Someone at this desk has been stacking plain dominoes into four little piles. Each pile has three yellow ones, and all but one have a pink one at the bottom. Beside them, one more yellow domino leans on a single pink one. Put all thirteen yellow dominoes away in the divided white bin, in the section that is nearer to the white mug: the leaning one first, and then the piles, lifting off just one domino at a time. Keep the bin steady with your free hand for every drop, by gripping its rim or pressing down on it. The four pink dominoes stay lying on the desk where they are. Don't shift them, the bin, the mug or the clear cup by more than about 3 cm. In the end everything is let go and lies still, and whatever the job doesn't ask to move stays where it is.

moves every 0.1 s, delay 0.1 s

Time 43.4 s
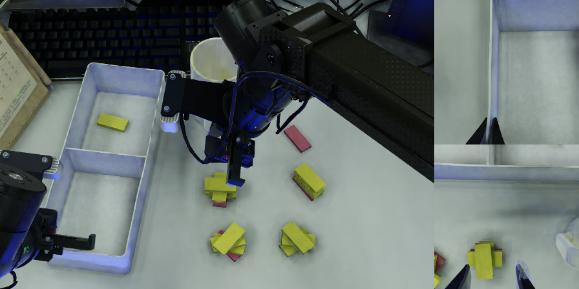C559 R504653339462593504508499600034 L451665317506582556599501488002

R508514494499497499500
R507516495498498499500
R506513496
R505510497499499500500
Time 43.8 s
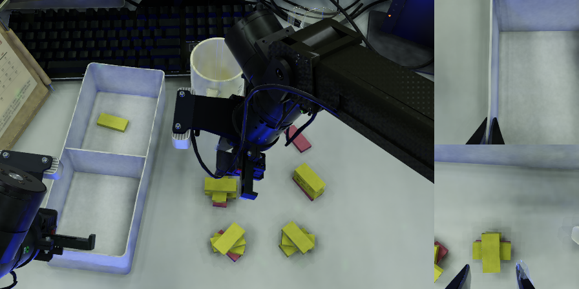C559 R507658336463593502505500600034 L451665317506582556599501488002

R504508497499498500500
R504508497
R504509497498499499500
R504508497
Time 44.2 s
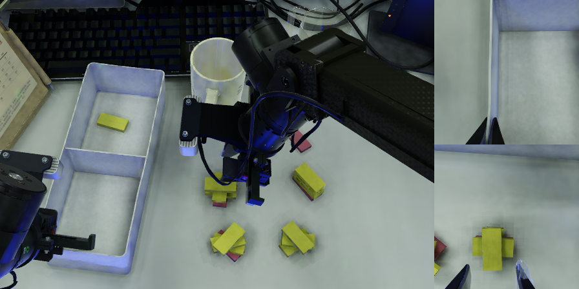C559 R509660335463593501504500600034 L451665317506582556599501488002

R504508497
R503506498
R501503499
R501502499
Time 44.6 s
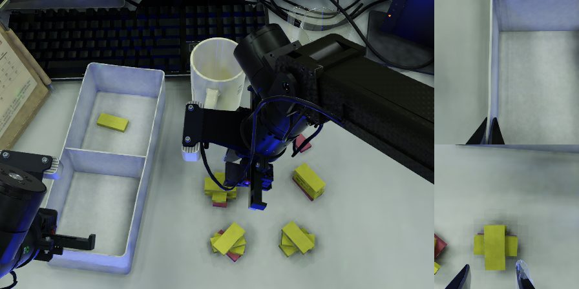C559 R510662335464593500503501600034 L451665317506582556599501488002

R501502499
R501502499
R501502499
R501502499
R501502499
R500502499
hold
R499508499
R499513499
R498515500
R497512501
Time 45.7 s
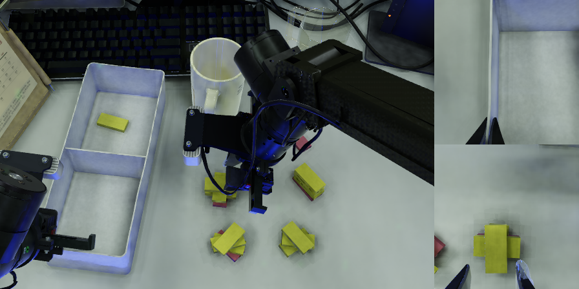C559 R510665334464593499503502600034 L451665317506582556599501488002

R497509501
R497509501
R498509501
R498508501
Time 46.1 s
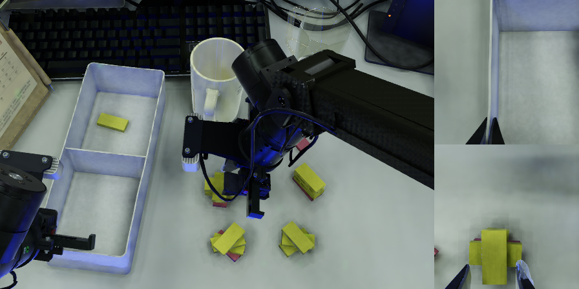C559 R510669334464593500503502600034 L451665317506582556599501488002

R498507501
R498505501
R498503500
hold
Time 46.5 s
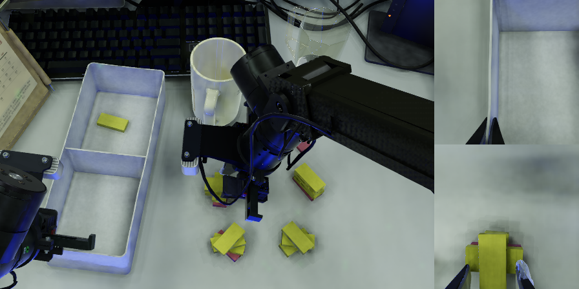C559 R510671334464593500503502600034 L451665317506582556599501488002

hold
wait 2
R500501501500499500476
R500501501500499500476
R501500500500500500486
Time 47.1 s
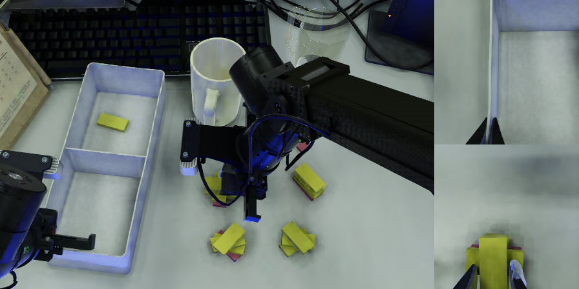C559 R509671334464593500503502600022 L451665317506582556599501488002

R501501500500500499491
R501501500500500499491
R501500500500500499491
R498486502501501502490
R496471503502502504490
R483459510503503507490
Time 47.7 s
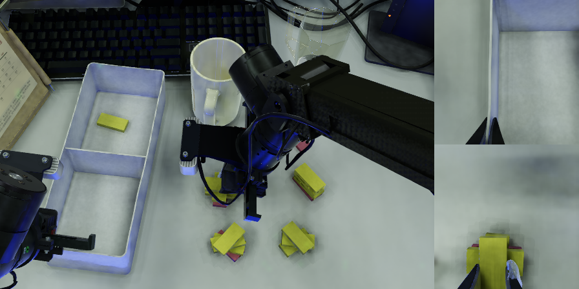C559 R509669334464593500503502600019 L451665317506582556599501488002

R471453515504504509490
R465465515502503508490
R465479513500503506490
R470488511499503504490
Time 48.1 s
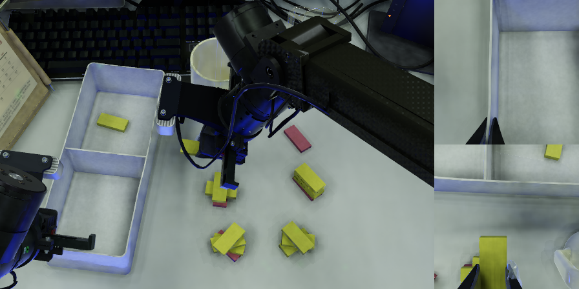C559 R499655341456590507507496600019 L451665317506582556599501488002

R469490513499503504490
R466490516499502505490
R468493515499502505490
R467496513499502504490
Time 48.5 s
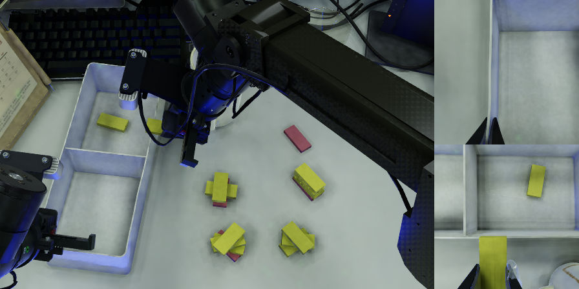C559 R487653347453588508510497599019 L451665317506582556599501488002

R465498515499503504490
R467500514499503504490
R471508513498503503490
R473513513498502503490
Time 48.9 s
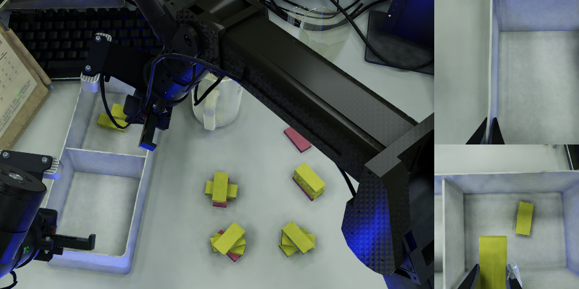C559 R475654353450586509513498599019 L451665317506582556599501488002

R475515511498502502490
R484508505
R490507501
R494509502500501502490
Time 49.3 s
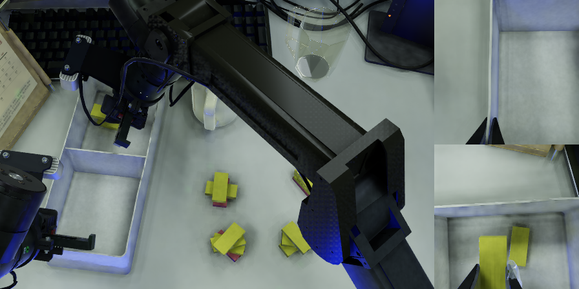C559 R468661356449586508515500599019 L451665317506582556599501488002

R493511504501502503490
R494510503500501503490
R494504503501501503490
R494502502
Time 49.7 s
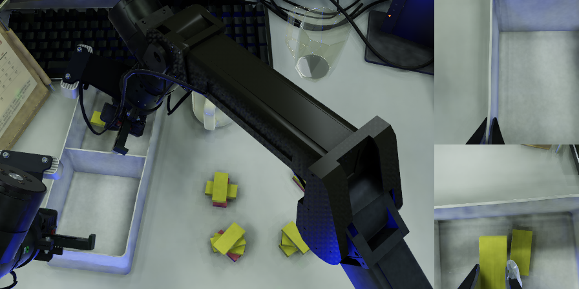C559 R467666357449586508517501599019 L451665317506582556599501488002

R494503502
R494501502
R494503502
R495501501
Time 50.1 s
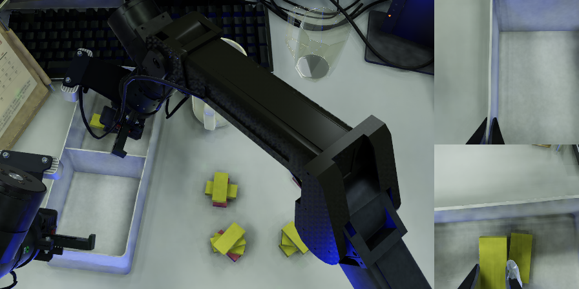C559 R466669357448585508518501598019 L451665317506582556599501488002

R496499501
R496497501
R496496501
R496496501
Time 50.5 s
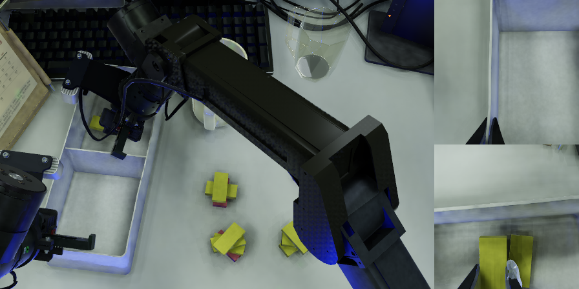C559 R466670357449585508518501598019 L451665317506582556599501488002

R496495501
R496495500
R498497500
R499498500
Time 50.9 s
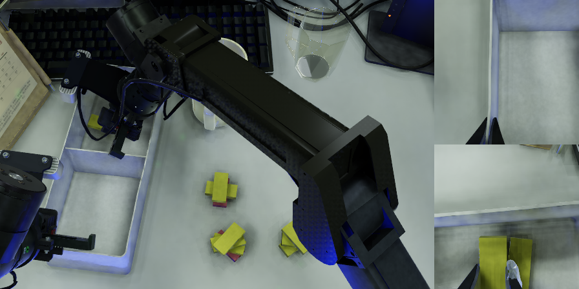C559 R465670358448585509518501598019 L451665317506582556599501488002

hold
hold
hold
R500498500500501500517
R500498500499501500517
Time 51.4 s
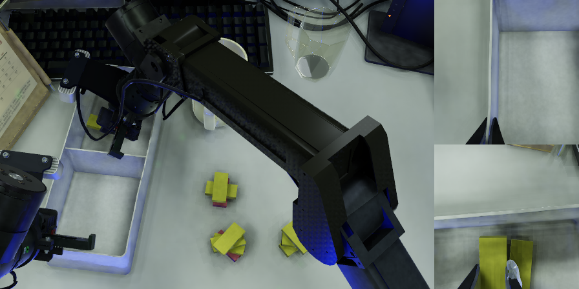C559 R465669358447585509518501598021 L451665317506582556599501488002

R502487499499508500512
R504476499498515499500
R508471497498520498500
R512470495498522498500
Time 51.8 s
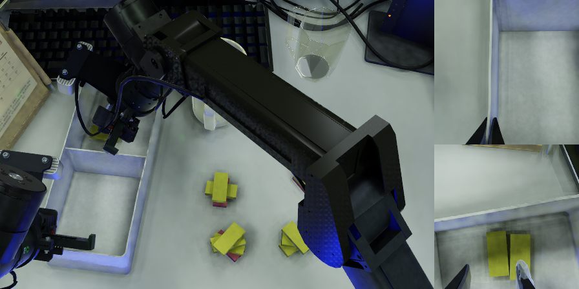C559 R466664357449585513528503596034 L451665317506582556599501488002

R519477492498523497500
R523483491498523497500
R526488490498523498500
R527491490498522498500
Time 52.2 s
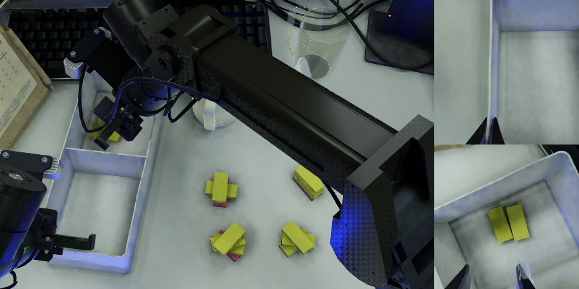C559 R473656353457587523553504585034 L451665317506582556599501488002

R527494490499522498500
R527497489499522498500
R527499488499523498500
R528501489499523498500
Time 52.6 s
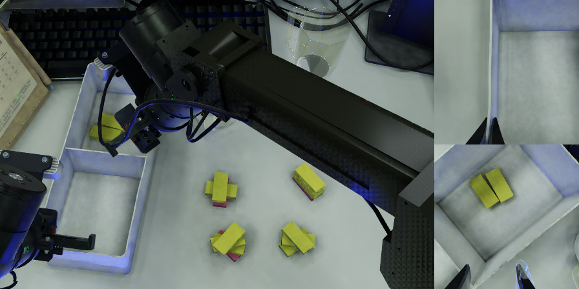C559 R483654347467589530573505568034 L451665317506582556599501488002

R529502489499523498500
R529503489499523497500
R528505489499523497500
R529508488499522497500
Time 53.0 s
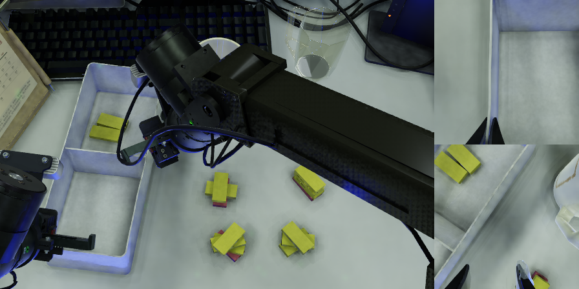C559 R493655342478591535589504546034 L451665317506582556599501488002

R529511488498522497500
R528512489499523497500
R526516490499523497500
R524519491499522496500
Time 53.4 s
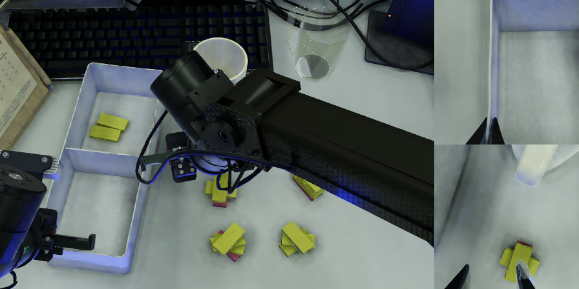C559 R503659336490593536598502521034 L451665317506582556599501488002

R515513496500515497500
R510513498500513497500
R508517499500513497500
R509521498499513496500
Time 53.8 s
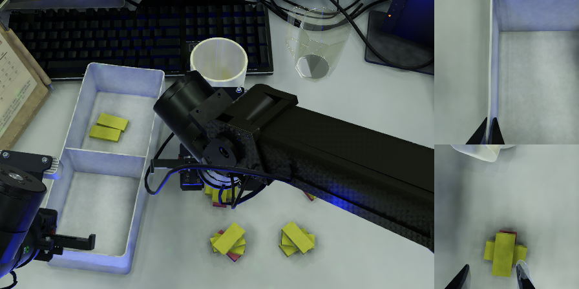C559 R507663334498593536600501502034 L451665317506582556599501488002

R508516499500510497500
R506512501501506497500
R505511502501503497500
R504511501501501497500
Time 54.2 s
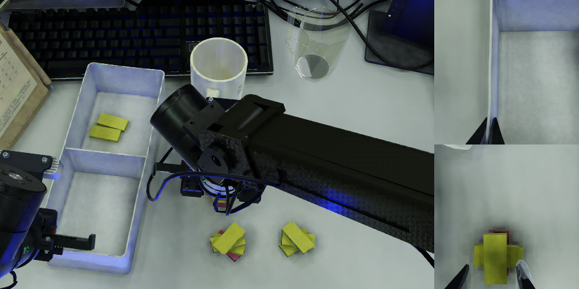C559 R508668333503594535600500492034 L451665317506582556599501488002

R504511501
R504509501
R504510501
R504509501
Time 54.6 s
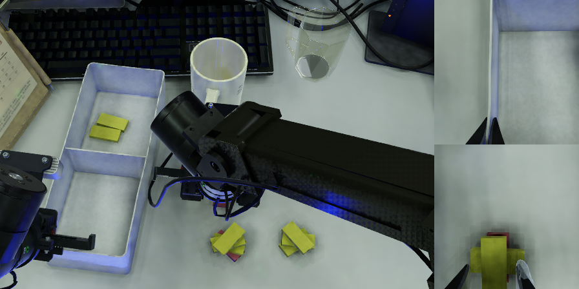C559 R508671333503594535600500492034 L451665317506582556599501488002

R504507501
R505505501
R504504501
R505503501
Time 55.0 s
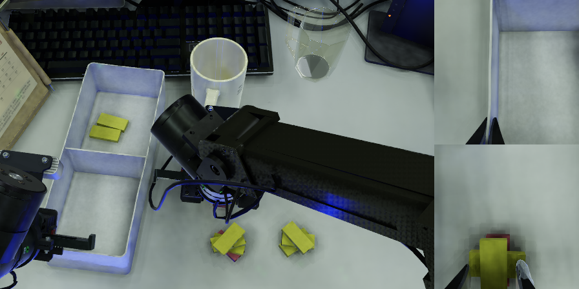C559 R508672333503594535600500492034 L451665317506582556599501488002

R505503501
R504503501
R503502501
R502502500
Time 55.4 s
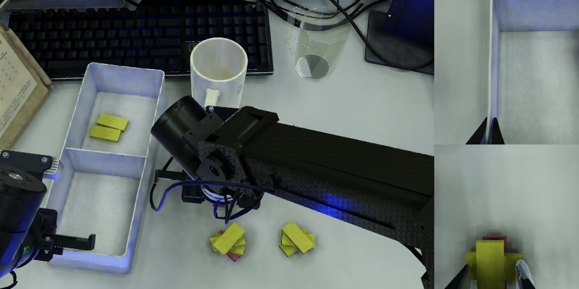C559 R509673334504593535600499491034 L451665317506582556599501488002

R502501500
hold
R500501500500500500475
R499500500500500500475
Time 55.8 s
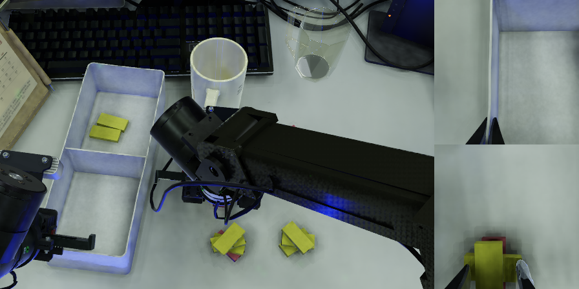C559 R509673334505593536600498491029 L451665317506582556599501488002

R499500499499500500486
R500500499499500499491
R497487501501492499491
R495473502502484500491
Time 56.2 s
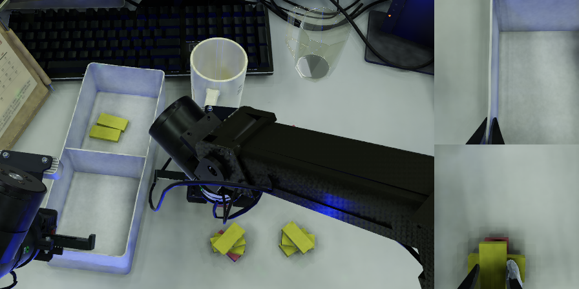C559 R509673334505593536600498493019 L451665317506582556599501488002

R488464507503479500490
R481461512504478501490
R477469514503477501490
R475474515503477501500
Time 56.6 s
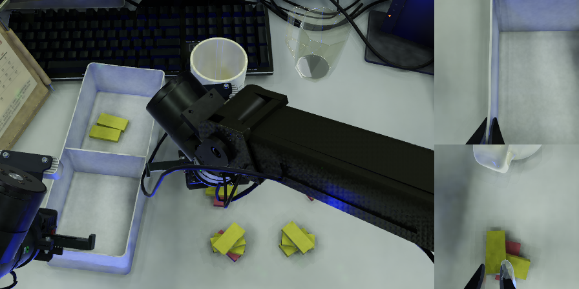C559 R504662337497592539599497516010 L451665317506582556599501488002

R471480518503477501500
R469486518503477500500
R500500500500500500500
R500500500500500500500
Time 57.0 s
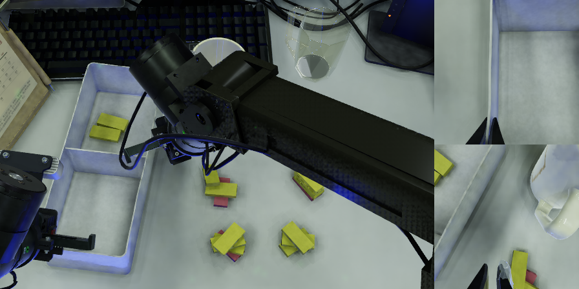C559 R496656343487591540592496538008 L451665317506582556599501488002

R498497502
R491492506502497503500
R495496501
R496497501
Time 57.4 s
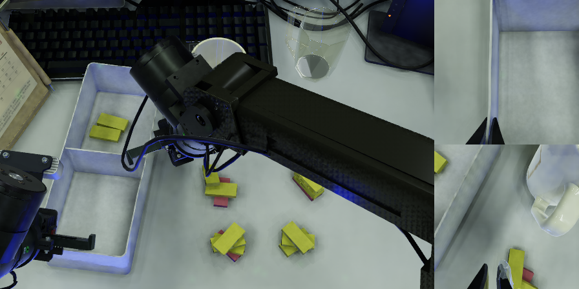C559 R497656343489591541593494538008 L451665317506582556599501488002

R496497501
R504501496503504504527
R512505493505508504527
R515505492506510504516
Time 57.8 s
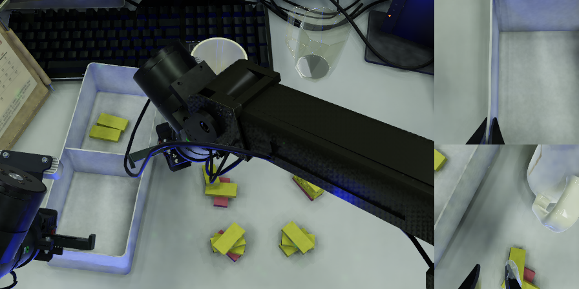C559 R498658342489590541593495536025 L451665317506582556599501488002

R507499498505507504500
R504500500504506504500
R504503500504506504500
R505504499504506503500
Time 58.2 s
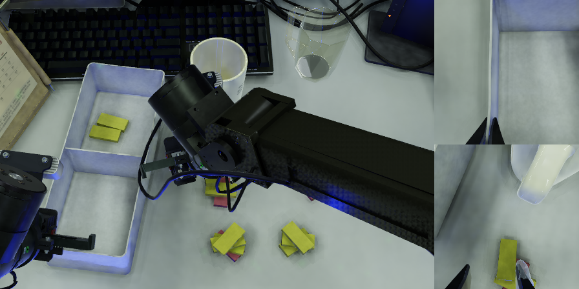C559 R502661340490588546596497528034 L451665317506582556599501488002

R503502499504505503500
R502501500504505503500
R502501500504505503500
R503501500504505503500
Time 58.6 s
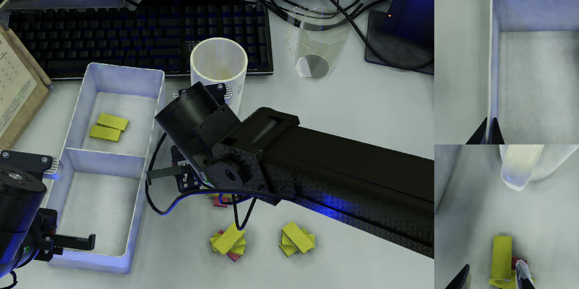C559 R503664339491586549598498522034 L451665317506582556599501488002

R502500500503504502500
R500498501502503502500
R499496501
R500497501
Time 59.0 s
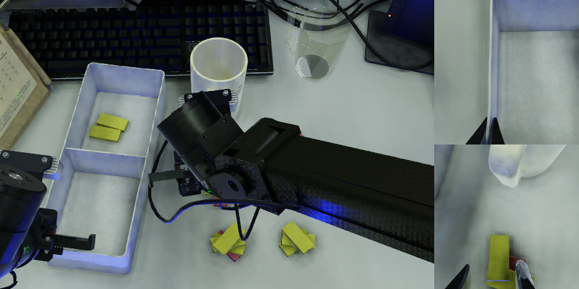C559 R504665338491585551598499518034 L451665317506582556599501488002

R500497501
R500497501
R500497501
hold
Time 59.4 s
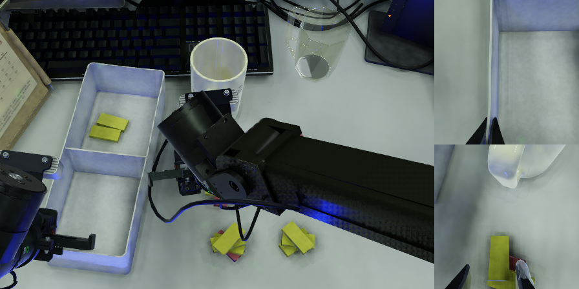C559 R504664339491585552598500518034 L451665317506582556599501488002

hold
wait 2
R499507502500499500500
R498513504500498500500
R498514504
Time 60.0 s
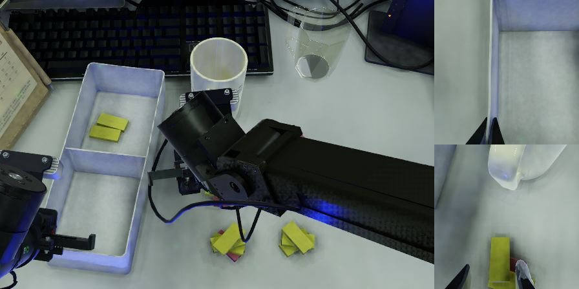C559 R504665339490584553598500518034 L451665317506582556599501488002

R498514501
R498512500
R499512499
R499512499
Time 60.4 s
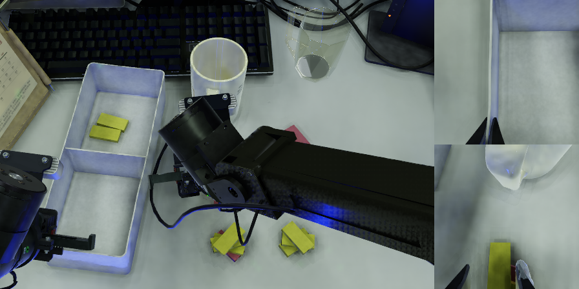C559 R504668340490584553598500518034 L451665317506582556599501488002

R499512500
R499512500
R499511499
R499507499
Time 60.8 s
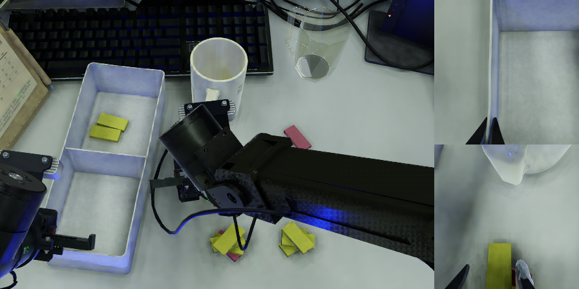C559 R504672340490584553598500518034 L451665317506582556599501488002

R499505499
R499504499
R500504499
R500504499
R499504499
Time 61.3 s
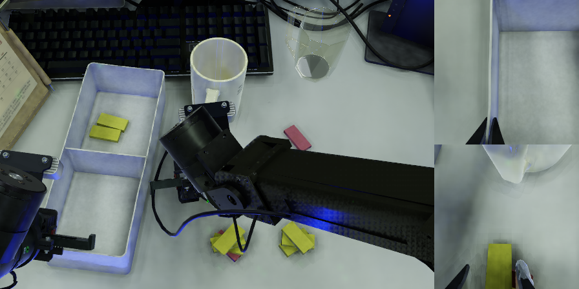C559 R504672340490584553598500518034 L451665317506582556599501488002

R500503500
hold
hold
hold
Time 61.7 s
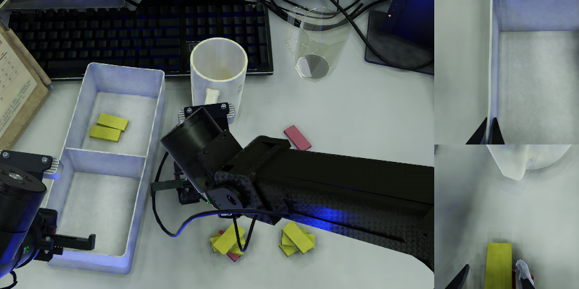C559 R504673340490585552598500519034 L451665317506582556599501488002

hold
R502501500500500499500
R504503500500501497500
R503503500
R503502500
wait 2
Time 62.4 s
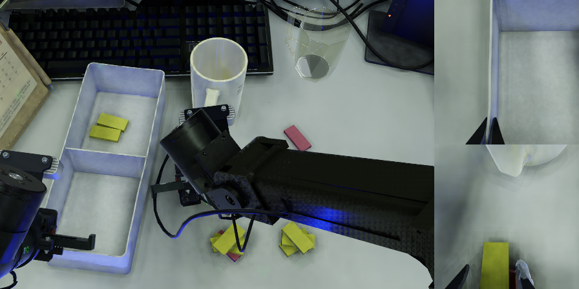C559 R504674339491585552598498519034 L451665317506582556599501488002

hold
hold
hold
hold
hold
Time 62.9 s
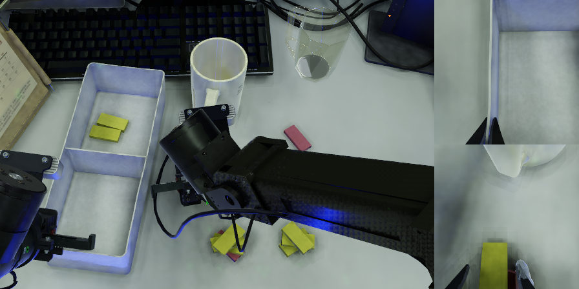C559 R505674340492585552598498519034 L451665317506582556599501488002

R500499500500500500476
R500499500500500500476
R500500500500500500486
R500500500500500501491
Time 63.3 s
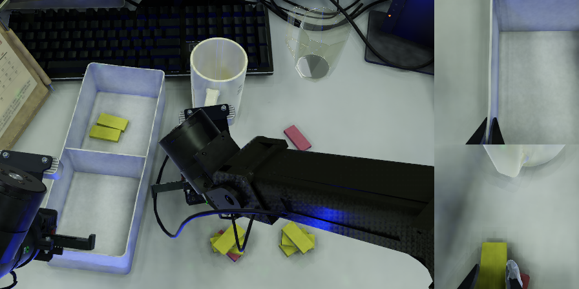C559 R505674340492585552598497519019 L451665317506582556599501488002

R500500500500500501491
R500500500500500500491
R498485501501491500490
R497469502502483499490
R491454506502477499490
R486450509502476498490
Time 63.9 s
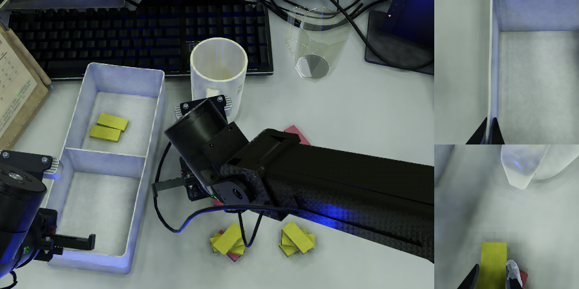C559 R503667340486584552595497530019 L451665317506582556599501488002

R475457516502476497490
R468465520502475497490
R466483521501478497490
R469497519500480496490
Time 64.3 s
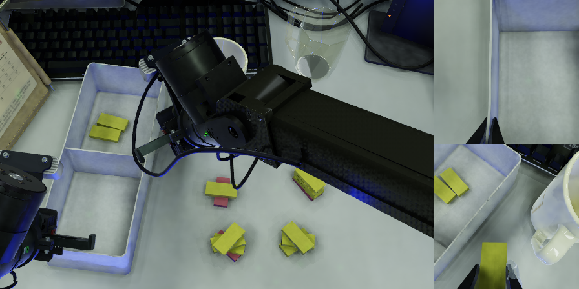C559 R493650349472582550583494556019 L451665317506582556599501488002

R472502519500483497490
R471504519501483498490
R470505520501483499490
R470508519501483498490
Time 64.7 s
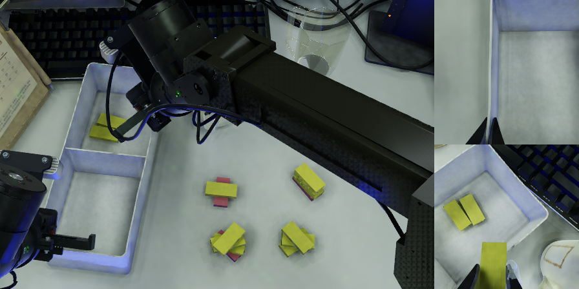C559 R482651357465582545570491571019 L451665317506582556599501488002

R472514518501483498490
R474518516501483498490
R477519514500484499490
R485513508500489499490
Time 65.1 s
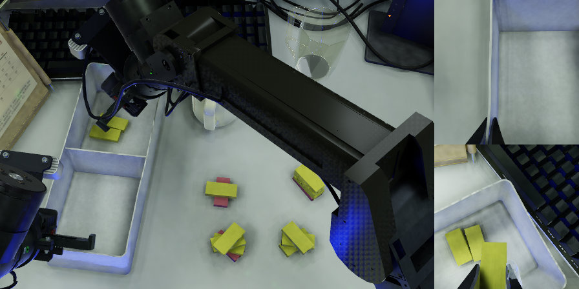C559 R472656365459582539555488583019 L451665317506582556599501488002

R491513503500490500490
R493513502500491500490
R493515503500491501490
R494513503500493501490
